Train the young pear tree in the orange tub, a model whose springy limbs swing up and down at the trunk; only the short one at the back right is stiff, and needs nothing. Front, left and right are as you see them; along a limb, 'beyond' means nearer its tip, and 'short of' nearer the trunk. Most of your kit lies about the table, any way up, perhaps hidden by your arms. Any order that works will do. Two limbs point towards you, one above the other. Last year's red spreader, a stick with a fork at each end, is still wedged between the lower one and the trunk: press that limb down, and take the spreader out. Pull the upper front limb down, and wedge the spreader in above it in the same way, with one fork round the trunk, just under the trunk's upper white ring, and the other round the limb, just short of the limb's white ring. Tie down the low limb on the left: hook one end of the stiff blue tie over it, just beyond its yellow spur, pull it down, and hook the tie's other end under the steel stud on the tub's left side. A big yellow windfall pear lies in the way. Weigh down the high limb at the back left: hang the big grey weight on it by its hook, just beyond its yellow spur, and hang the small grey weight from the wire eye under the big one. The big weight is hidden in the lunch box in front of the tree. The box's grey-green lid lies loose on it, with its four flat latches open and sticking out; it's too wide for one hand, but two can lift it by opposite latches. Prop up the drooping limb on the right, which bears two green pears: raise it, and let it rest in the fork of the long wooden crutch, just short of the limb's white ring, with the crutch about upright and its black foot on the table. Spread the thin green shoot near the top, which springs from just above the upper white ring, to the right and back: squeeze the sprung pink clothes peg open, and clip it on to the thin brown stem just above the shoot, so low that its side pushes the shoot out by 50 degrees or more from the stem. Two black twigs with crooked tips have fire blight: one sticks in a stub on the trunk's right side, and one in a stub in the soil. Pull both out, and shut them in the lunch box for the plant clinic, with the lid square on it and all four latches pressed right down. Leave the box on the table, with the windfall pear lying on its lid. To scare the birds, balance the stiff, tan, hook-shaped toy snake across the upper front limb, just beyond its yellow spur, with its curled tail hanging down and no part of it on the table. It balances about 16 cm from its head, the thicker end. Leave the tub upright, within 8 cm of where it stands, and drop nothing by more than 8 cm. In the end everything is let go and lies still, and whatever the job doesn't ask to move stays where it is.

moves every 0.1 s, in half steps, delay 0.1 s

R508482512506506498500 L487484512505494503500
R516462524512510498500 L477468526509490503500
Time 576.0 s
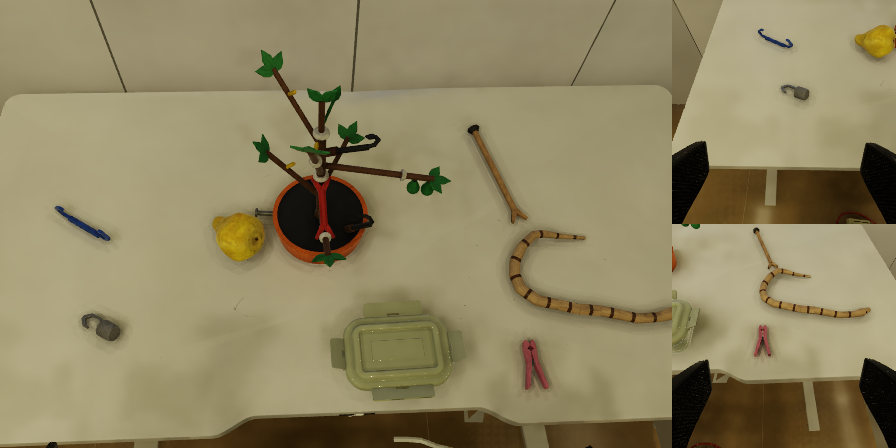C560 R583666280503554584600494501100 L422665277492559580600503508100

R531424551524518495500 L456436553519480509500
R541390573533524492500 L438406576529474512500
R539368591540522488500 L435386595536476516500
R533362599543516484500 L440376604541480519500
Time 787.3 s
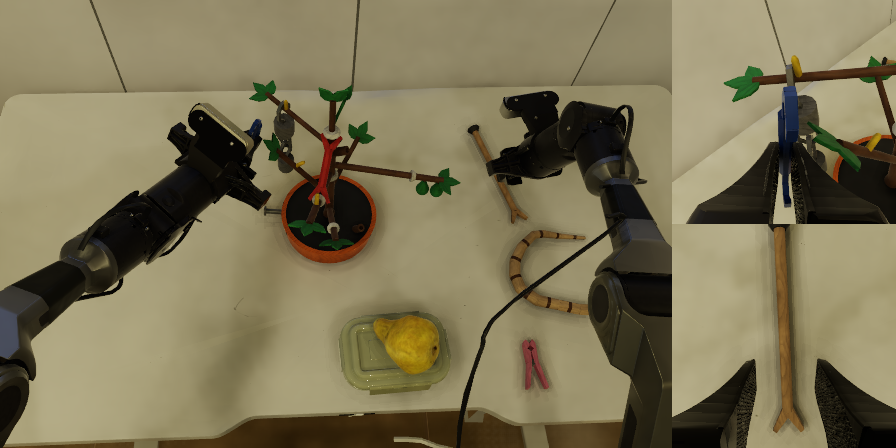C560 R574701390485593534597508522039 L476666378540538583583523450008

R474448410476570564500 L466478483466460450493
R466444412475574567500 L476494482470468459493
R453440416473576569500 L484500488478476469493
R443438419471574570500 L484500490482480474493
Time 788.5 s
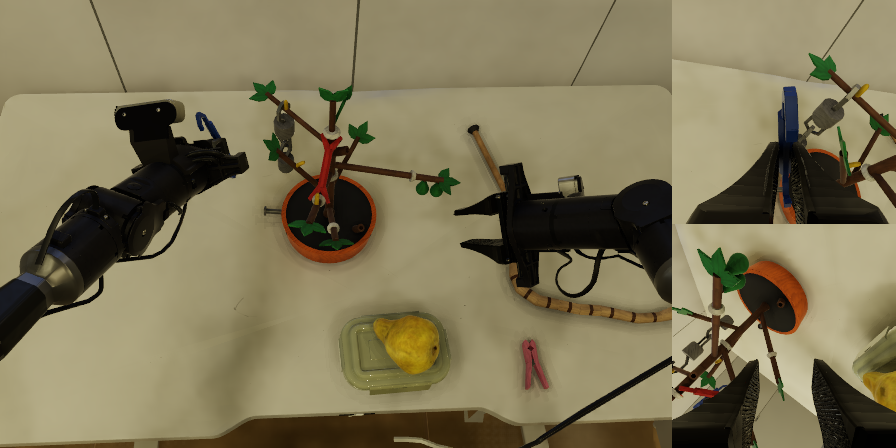C560 R540670344431564533512555417034 L467662369529554579591458495008

R376446396456516553500 L518524423439462431493
R379450395455508550500 L526526415434462430493
R385454393455500543500 L536528405431464431493
R388456390457494538500 L542528399429466432493
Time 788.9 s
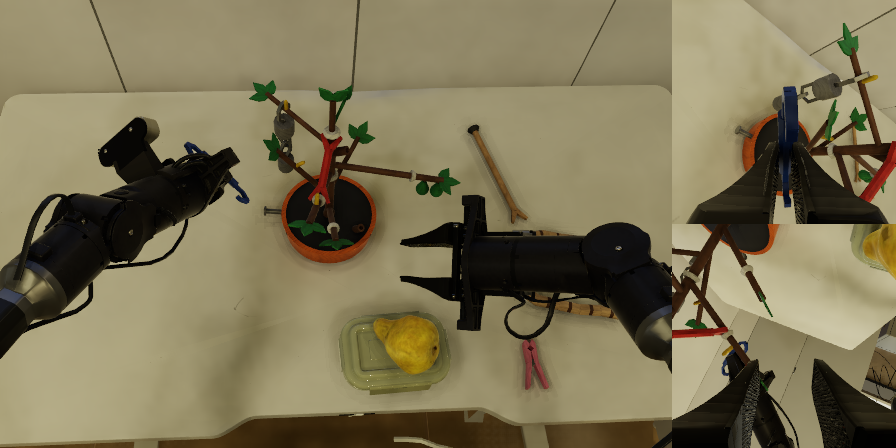C560 R523663329419552526495538408034 L469663359534564569570434527008

R411464410465492530500 L550526392425470433493
R432474431473492521500 L555522387423472434493
R462486464483496514500 L559516381422474436493
R480494481490498507500 L561510379420476439493
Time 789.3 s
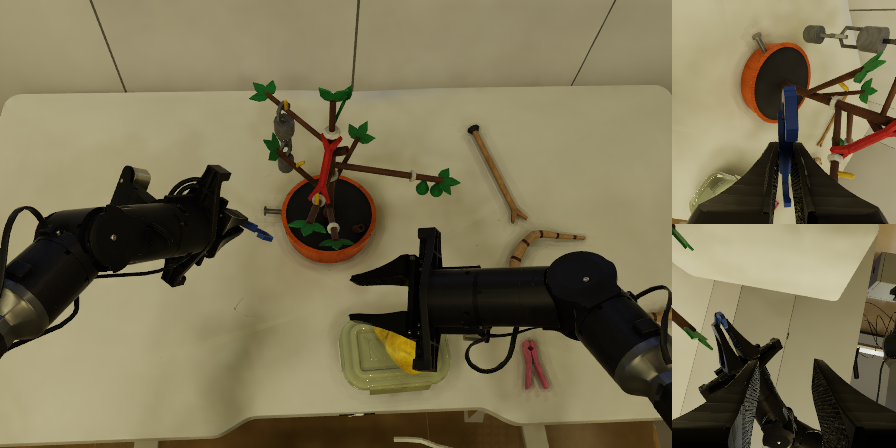C560 R509657315411544515494522403034 L476666343548573549536433565008

R491496492493500504500 L560502377419478441493
R494498495 L560496377418482444493
R495498497 L548496399432486456493
R495498497 L536496422446492469493
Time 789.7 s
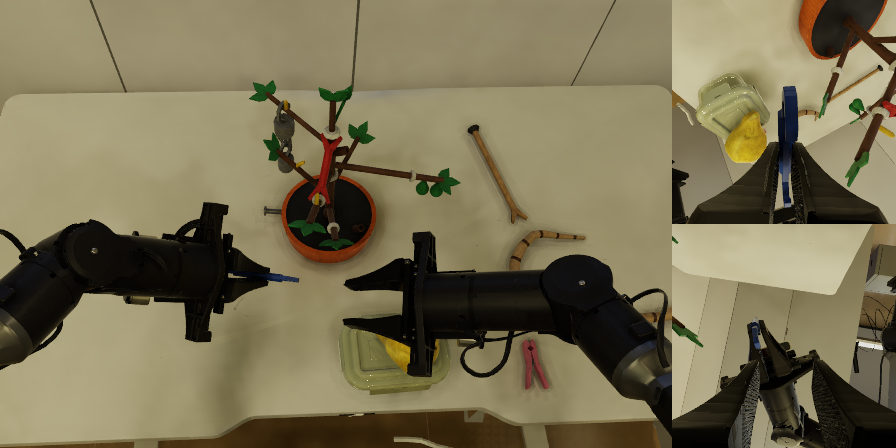C560 R508657314411543514494520402034 L485665323568570524505463593008

R495498497 L521500454467496483493
R495498497 L513502473482500491493
R495498497 L507504483491500497493
R495498497 L507506487495502497493
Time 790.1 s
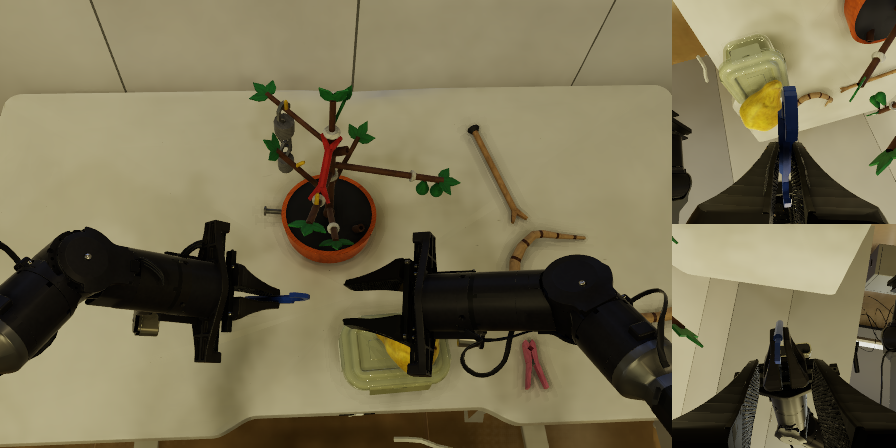C560 R508657314411543514494519402034 L487664319571568518500473596008

R495498497 L505506488
R495498497 L505508488
L505506490
L505506490
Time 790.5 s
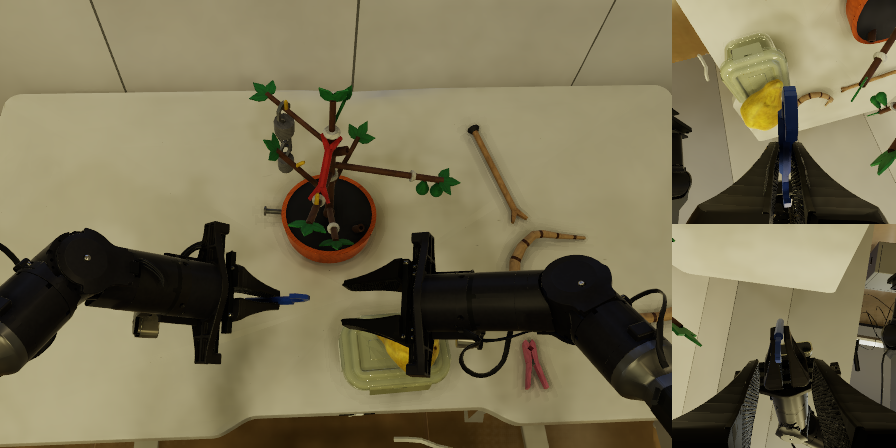C560 R507657314411542514493518402034 L487664318572567518500474597008

L505506490
L505506490
L505506490
L505506490
L506504492
L505502494
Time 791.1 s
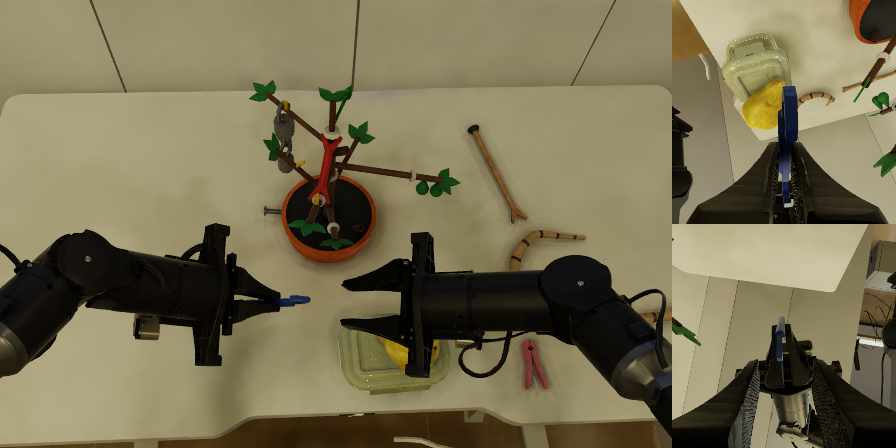C560 R507656314410542514493518402034 L487665318572567517500475597008

L503502495
L501502497
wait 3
R489506505502498499494
R479510513504496499494
R465512515505494496489
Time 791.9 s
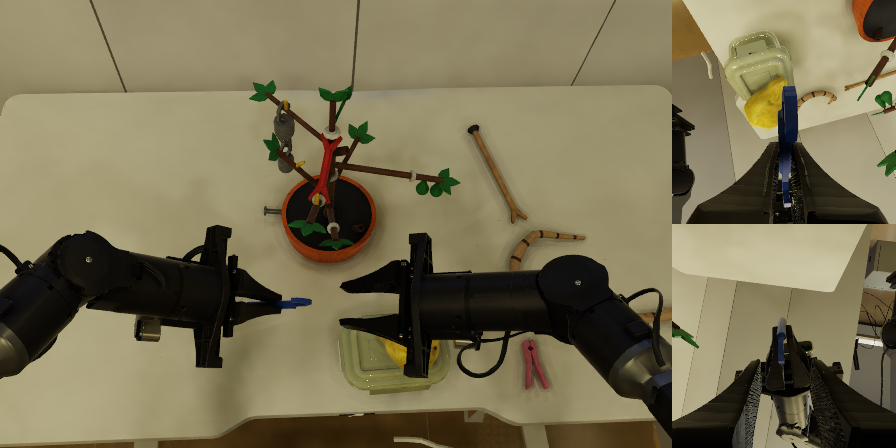C560 R506658314410542512495517402030 L488665317572567517501475597008

R462510518507494496492
R462510518509496495495
R475506514507498496500
R481506512508500498500
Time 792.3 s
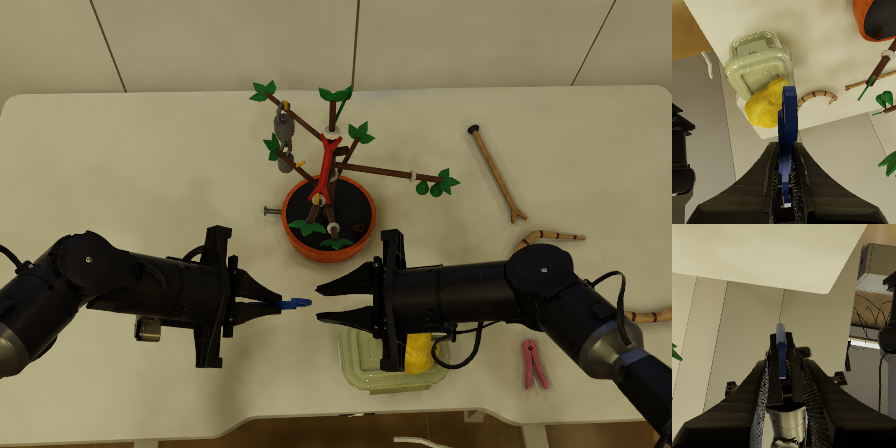C560 R499660315411544509499518402023 L488665317572567517501475597008

R485506511506502498500
R485508511
R486506510
R486504510
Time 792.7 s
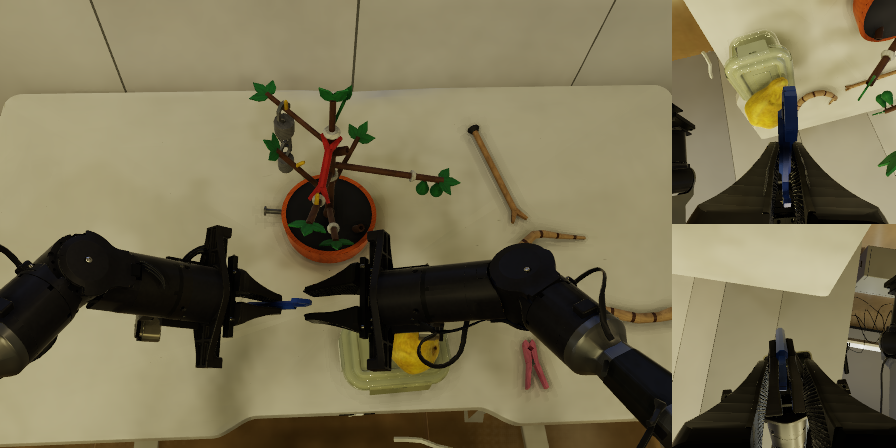C560 R497661315411544509499518402022 L488665317572567517501475597008

R488504510506502500500
R494498506
R501496502503502501500
R503496501502502499477
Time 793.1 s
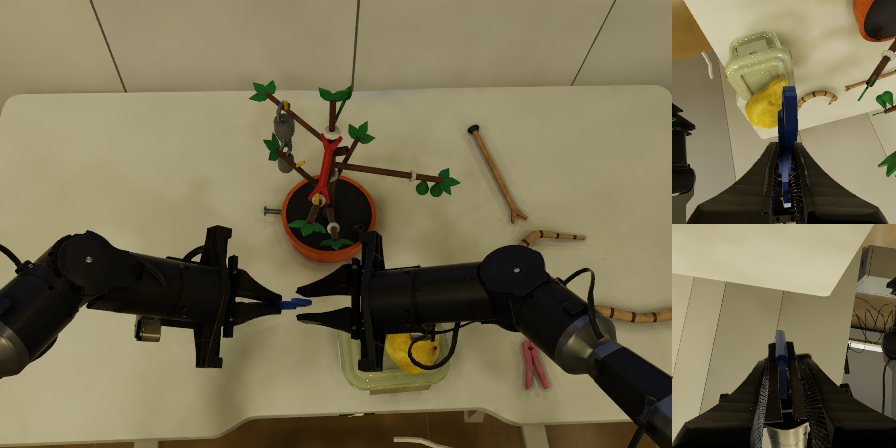C560 R495662315411544509499518402022 L488665317572567516501475597008

R503496501502502499477
R503496501502502499490
R503496501
R503496501
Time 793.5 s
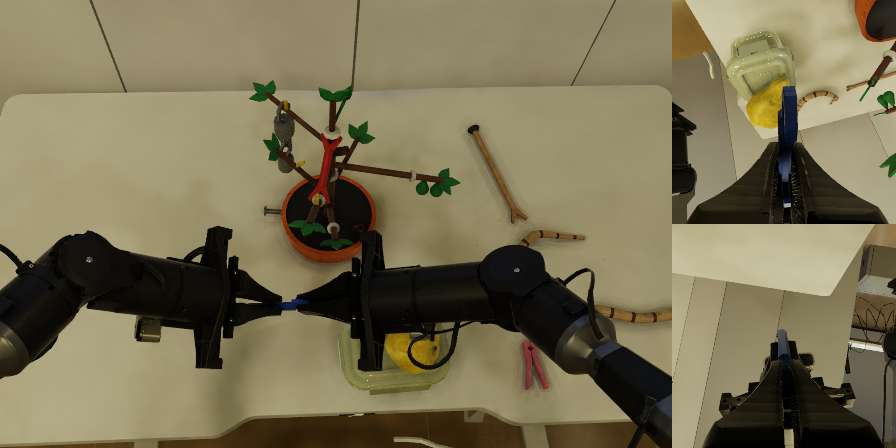C560 R495661316411544509499519402004 L488665317573567516501476597008

R503496501
R503496501
R503496501
R503496501
R503496501
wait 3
L500500500500500500523
L500500500500500500523
L500500500500500500516
hold
hold
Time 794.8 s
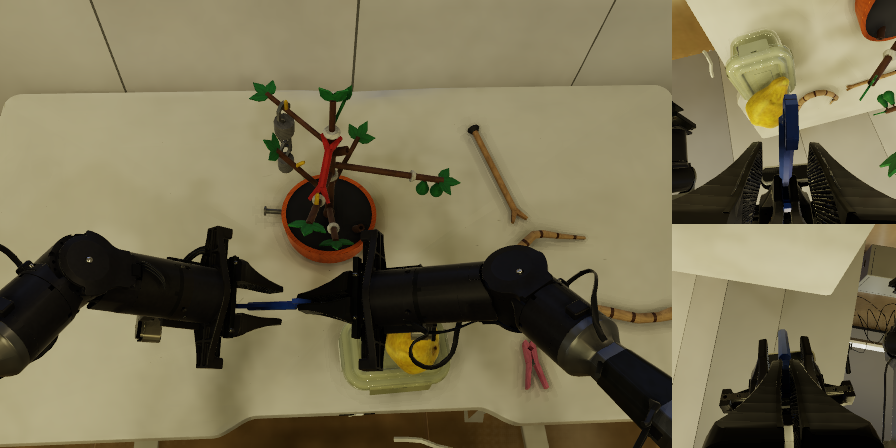C560 R495661315411544510499519402004 L488665317573567516501476597029

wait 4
L490494501
L482486502503498501500
L468472497501498502500
L456460493501496502500
R500504500514494498496 L457460490498496501500
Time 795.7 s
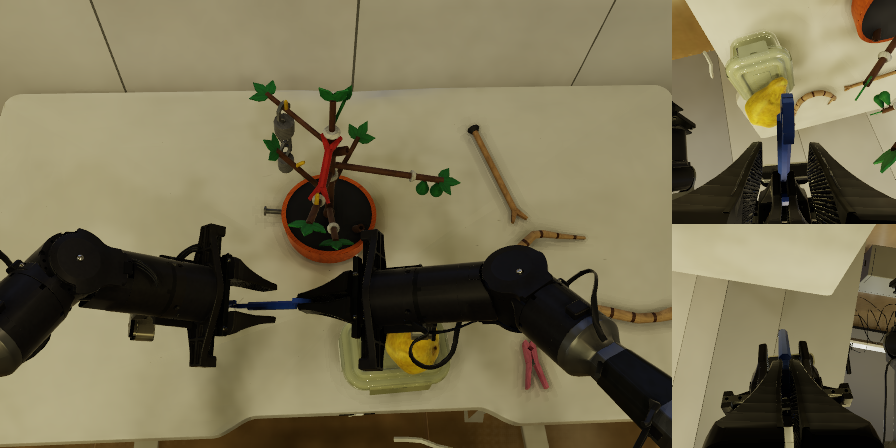C560 R495661315411544510498519402004 L485663317572567517500476597029

R501504502528488496496 L464468490496494501500
R501504502556476491496 L477480494
R500504500576466489496 L486488496
R500504500591458489496 L491492499
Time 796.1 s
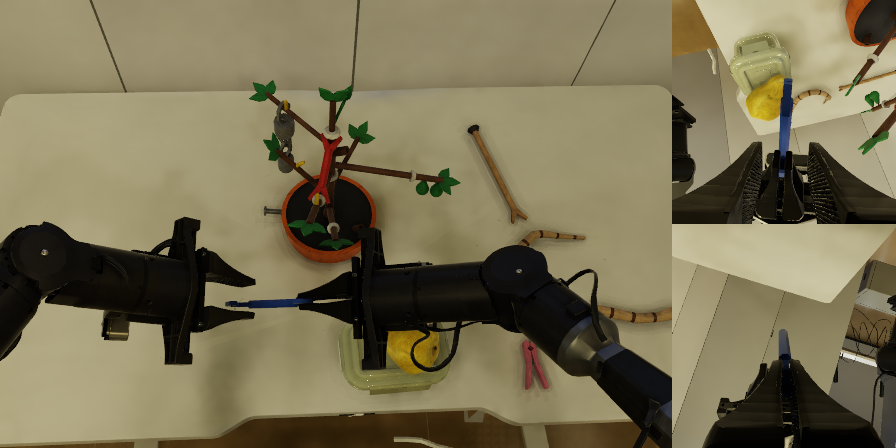C560 R496661316411544511509541409004 L481659316572567517497478597029

R499502498597454489496 L493494498
R501502497601454488496 L493494498
R501502497601454488496 L496494499503500501505
R499500498599454488496 L495494497
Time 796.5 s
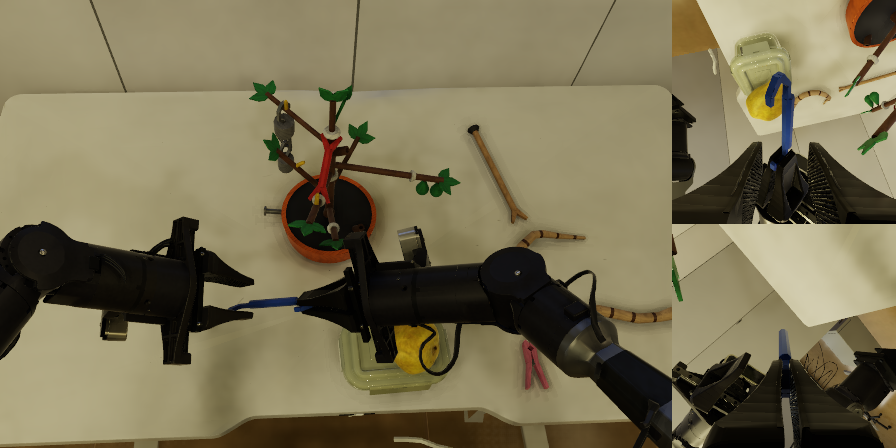C560 R496662317412545512534579449004 L481659316572567517497478598031

R499498498599454488496 L495494497
R499496496600454490496 L496494499
R499496496601454489496 L496494499
R499496498601454489496 L496494499
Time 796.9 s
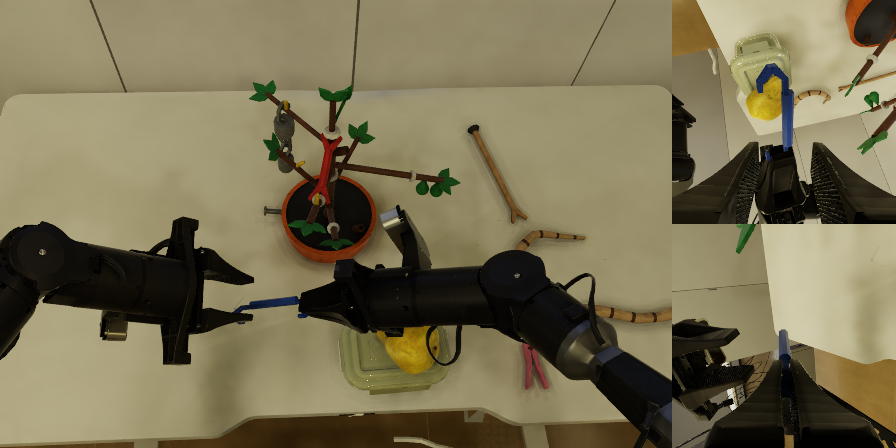C560 R496662317412545512546588507004 L480659316572567517497478597034

R500496500601454489496 L496494499
R500496500600454490496 L495494497
R501498497598454491496 L496494499
R499500496596454491496 L497496499
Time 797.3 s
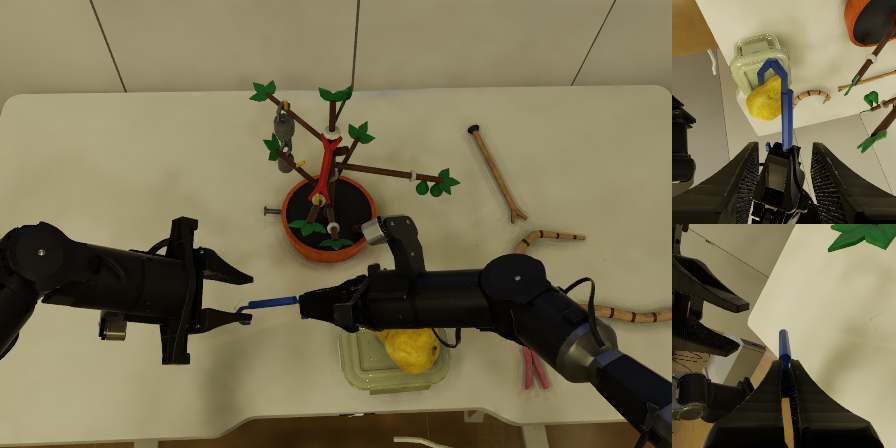C560 R495662317411544513542565563004 L480658316572567518498477597034

R498500494593454490496
R498498494574464494496
R498496494555472495496
R498496494529484499496
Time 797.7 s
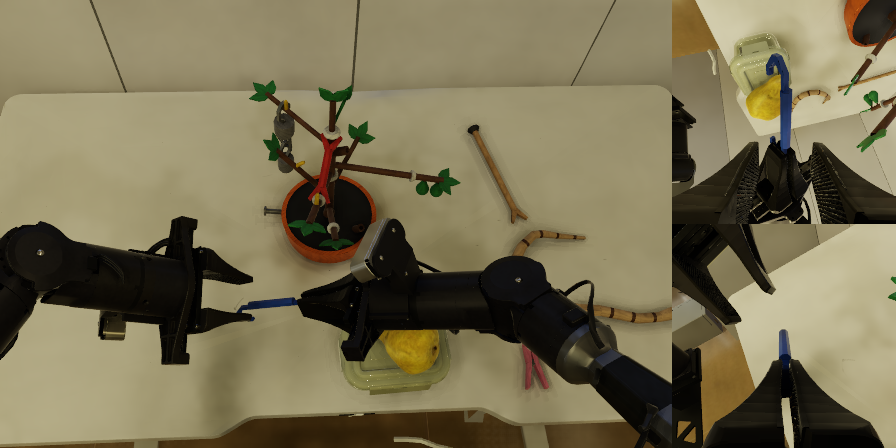C560 R495662317411544513529531591004 L480658316572567518498477597034

R498496494513492502496
R498496494
R498498494
R498498494
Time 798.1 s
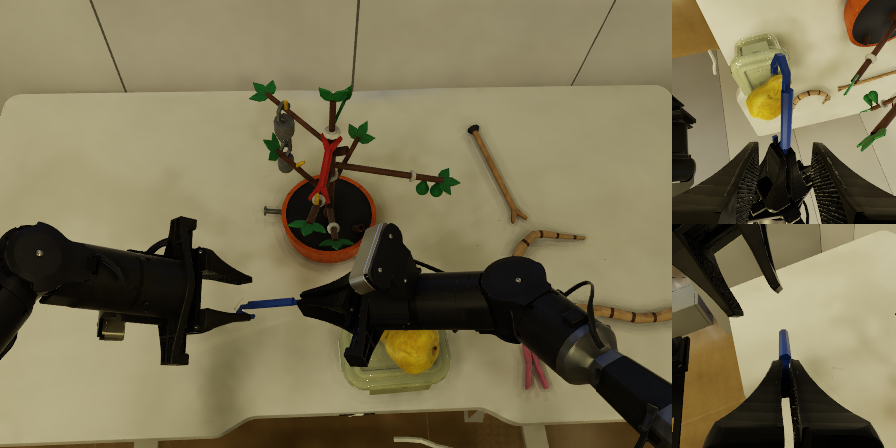C560 R495661317411544514525521595004 L480658316572568518498477597034

R500498494
R500498494
R498498494
R498496494
R498496494
R498496494
R498496494
R498496494
R498498494
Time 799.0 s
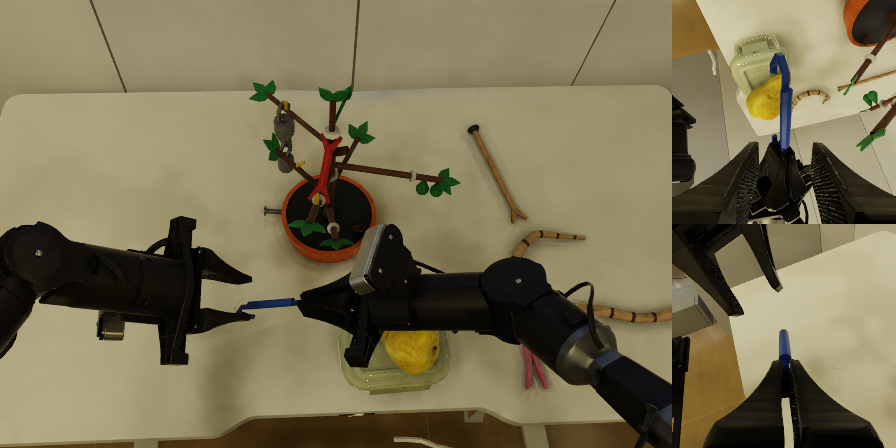C560 R495662317411543514525521594004 L480658316572568518498477597034

R501498496
hold
hold
hold
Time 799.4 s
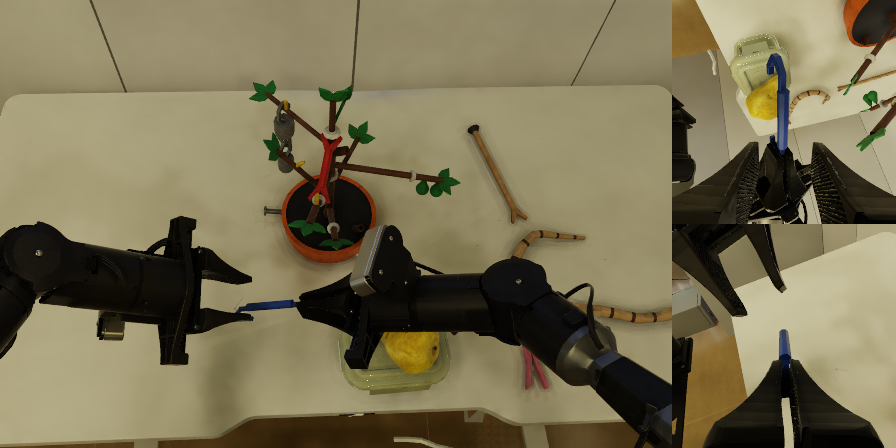C560 R495661316410543513524522595004 L480658316572568518498477597034

hold
L505518503499500503500
L512534505499502504500
L523548507499502504492
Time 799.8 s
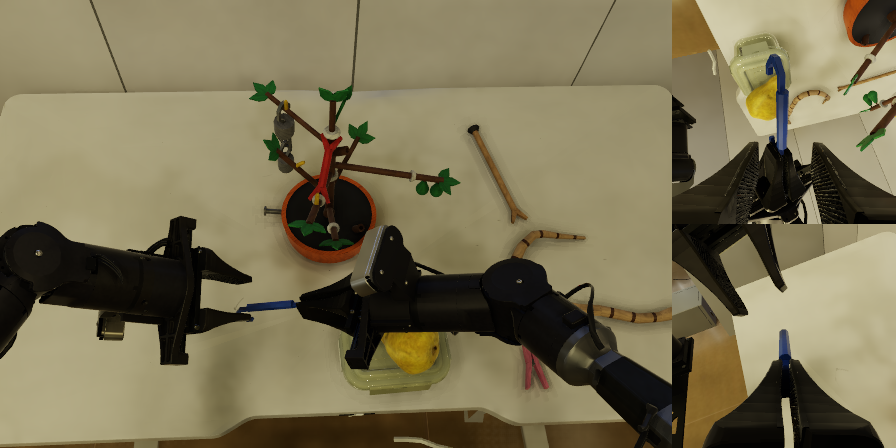C560 R495661316410542512524522595004 L480658316572568518498477597034

L530556509499502504492
L530552509499500504495
L528542510
L525534507
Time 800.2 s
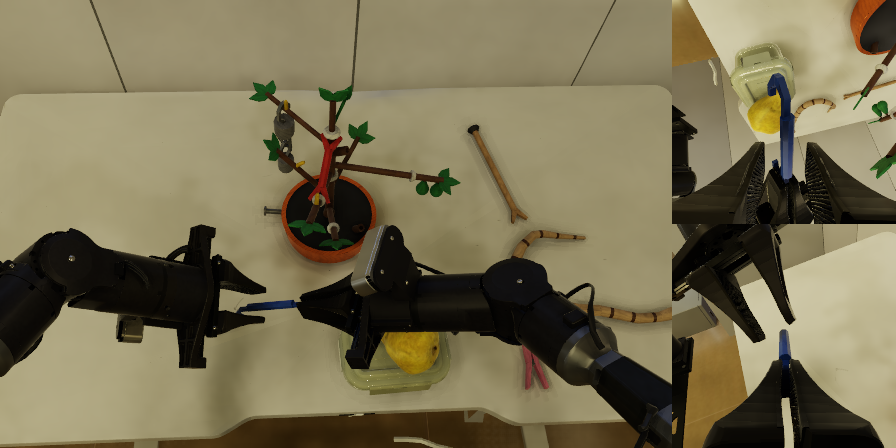C560 R495661316410542513524522595004 L484665317570570517500477597026

L521530506
L516522503
L514520504
L514520504
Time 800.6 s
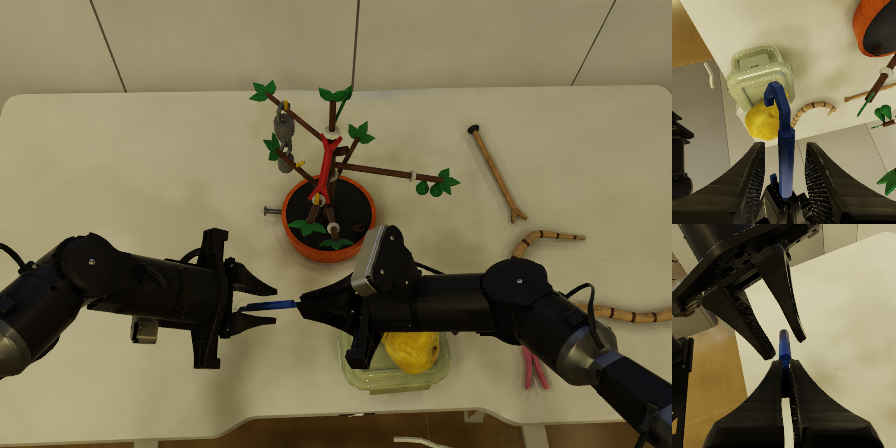C560 R495661316410542513524522595004 L486667318569570517499477597026

L509512501
L504502501
L502502499499498498474
L502502499500500500474
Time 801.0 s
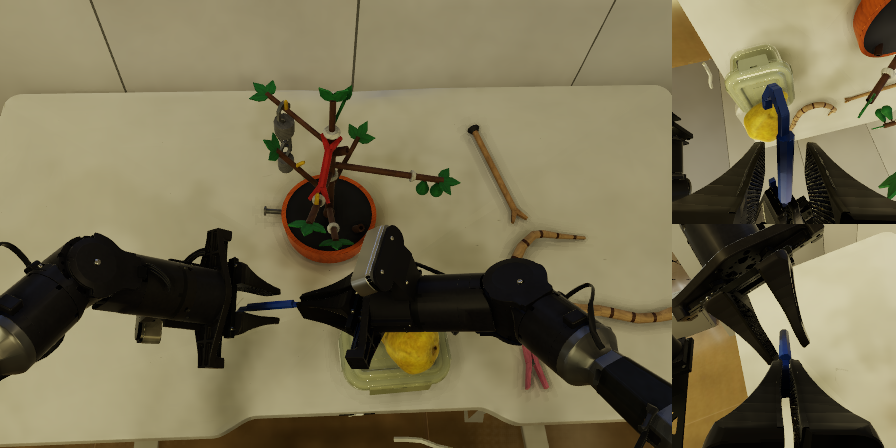C560 R495661316410542513524522595004 L487668318569570517499477597012

L503502501500500500488
L503502501500500500492
L503502501500500500492
L503502501502498499492
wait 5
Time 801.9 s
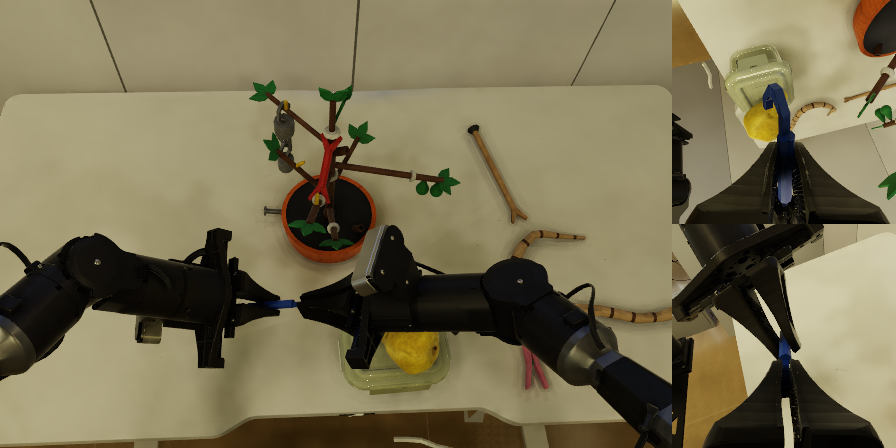C560 R495661316410542513524522595004 L487668318569570518499476597009

hold
hold
hold
hold
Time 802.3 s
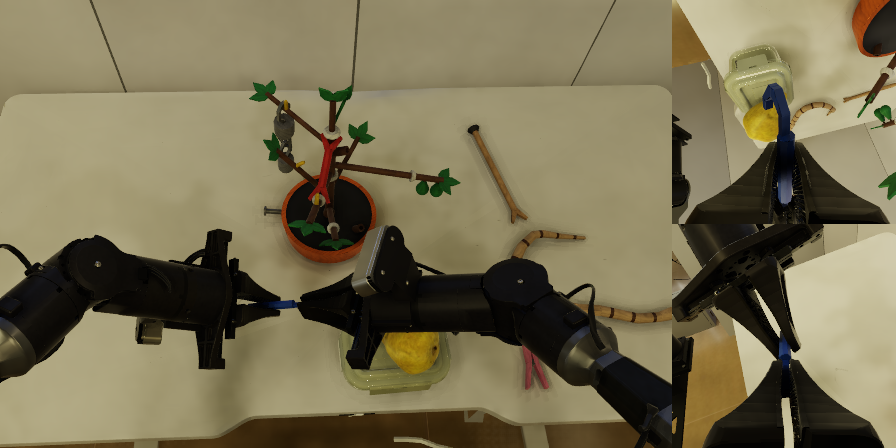C560 R495661316410542513524522595004 L487668318569570518499476597009

hold
R498498501500500500526
R498498501500500500526
R498498501500500500518
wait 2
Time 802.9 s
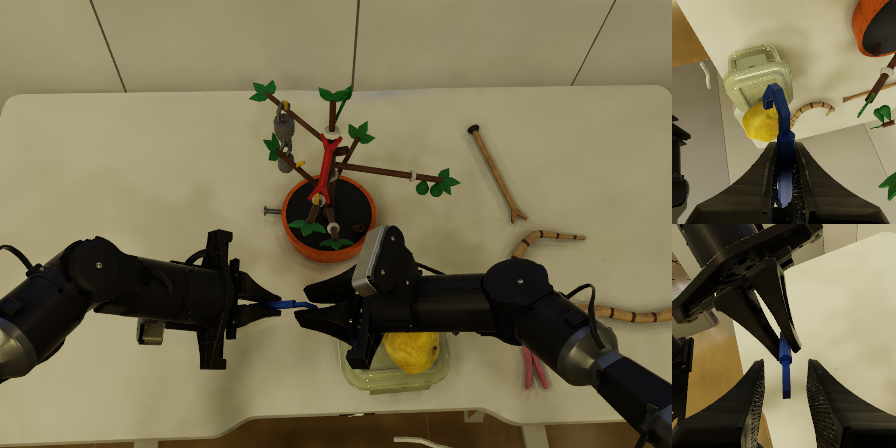C560 R495661316410542513524522595028 L487668318570570518498476597009

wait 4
R510492497
R521486493502500499500
R541478489
R557476489
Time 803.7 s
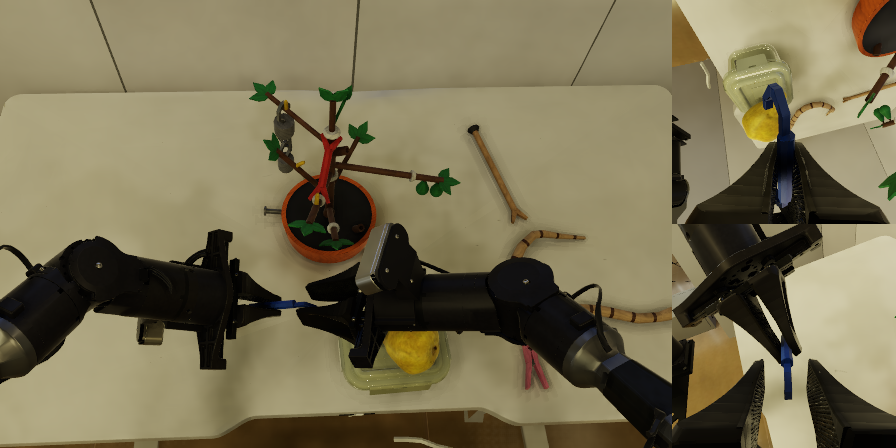C560 R497658316410541514524521595028 L487668318570570518498476597009

R555486487 L497500497511506507492
R544494486 L494502494523512512492
R541514504496502493500 L492496488546526526492
R546530519493506490500 L490488488566536536492
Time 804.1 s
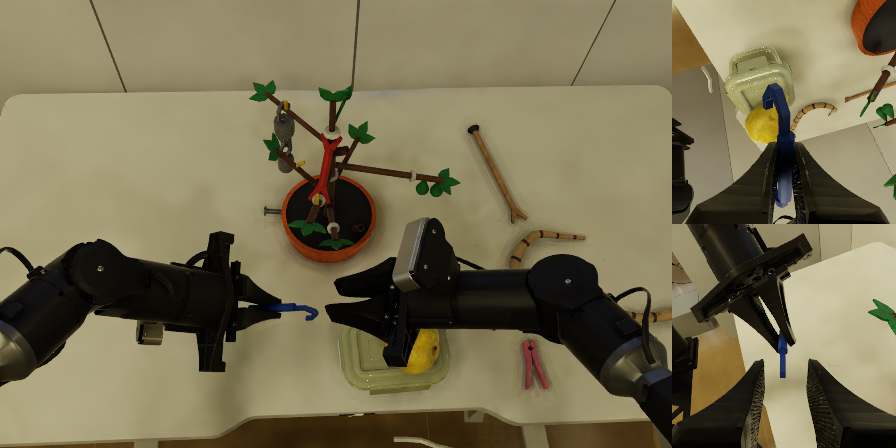C560 R505655315410541514524521595028 L487668317567571520505469595009

R575544552491516486500 L495484491578544541492
R599552576490522482500 L501484496582548542492
R618562597491528478500 L508488498585552543492
R623564606491532478500 L513492500583554543492
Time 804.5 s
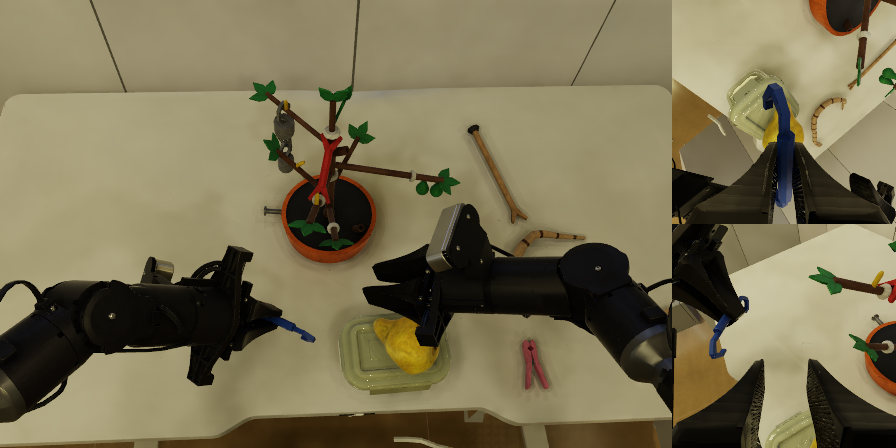C560 R519661326416549523537521590028 L488667315559574534537439570009

R621568607490534476505 L516502505581556544492
R619568607488534476505 L520512511579558545492
R618570612490536476505 L518516517579558545492
R618570616490538476500 L515518522579560547492
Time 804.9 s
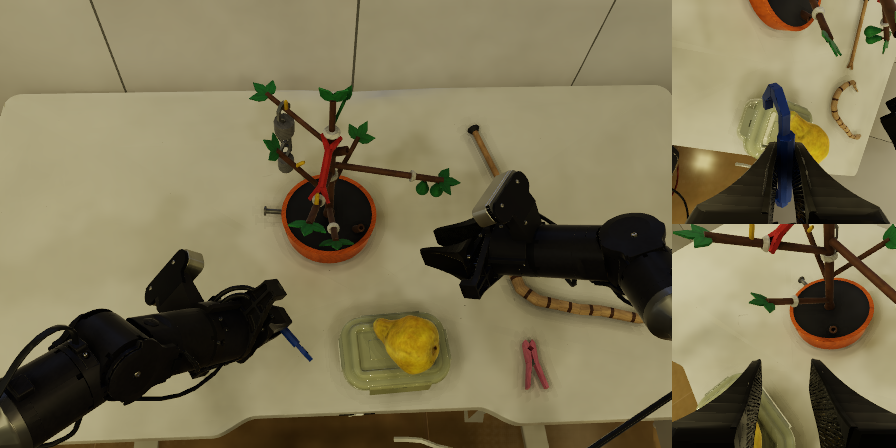C560 R538670344427560534555521581032 L490669315554571546569432525009

R615572619490540474500 L506526538578558549492
R611574623490540474500 L497532551577558552492
R606574626490542474505 L491522559564546543492
R603576629489544472505 L487508560552536534492
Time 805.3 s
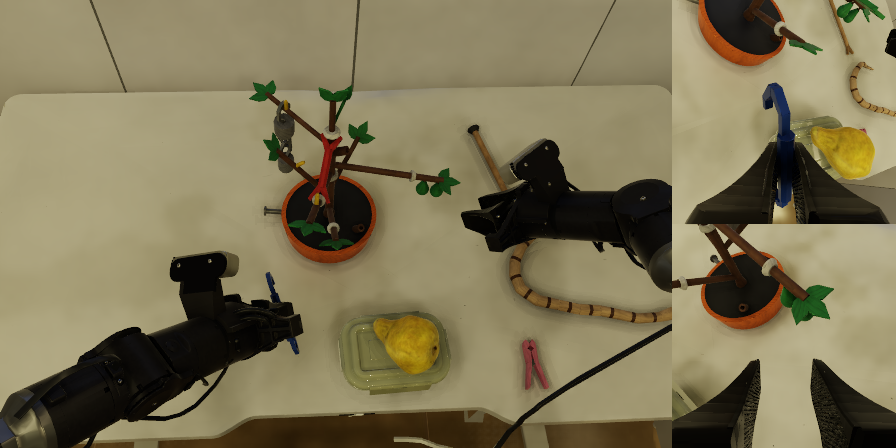C560 R554681363443570543572517567035 L490674322551565556585452478009

R593576630489544472500 L487504560545528530492
R582578629489544472500 L487508559542528529492
R571580629489544472500 L491516566538530528492
R563582627489544472500 L495518573535530525492
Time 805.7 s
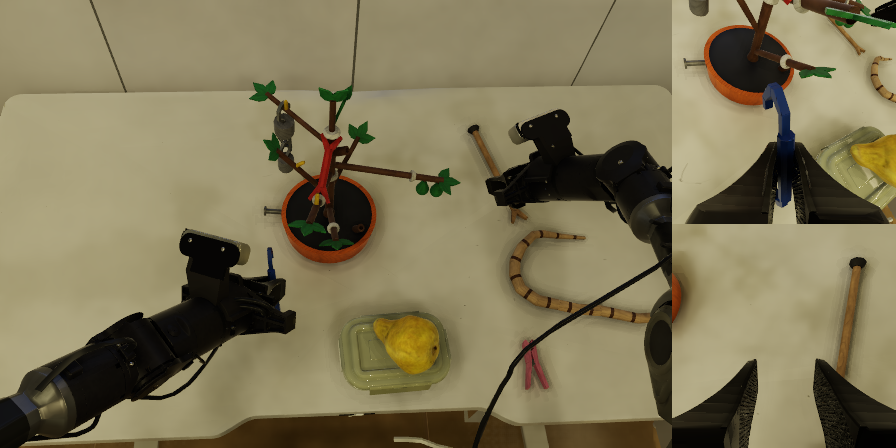C560 R568693385466580549588509547037 L487677332549561562587473458009

R545568603491536478500 L497512578535530525492
R533552578493528483500 L496500581537530524492
R517532541495516489500 L500486607543536524492
R509516516498508492500 L504476633550540526492
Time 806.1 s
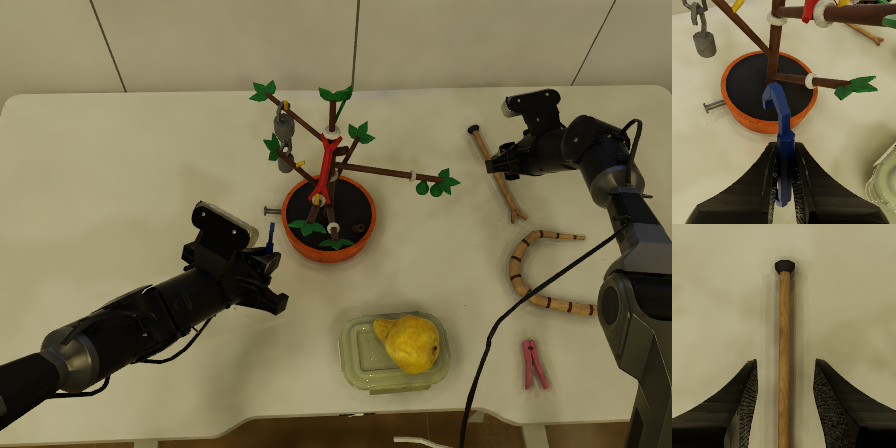C560 R574703399483585550595502530037 L484680346550557565582494443009

R505508503 L509472617544536522492
R503506501 L513472588536528516492
R503506501 L512478546521518508492
R503506501 L512484519513512502492
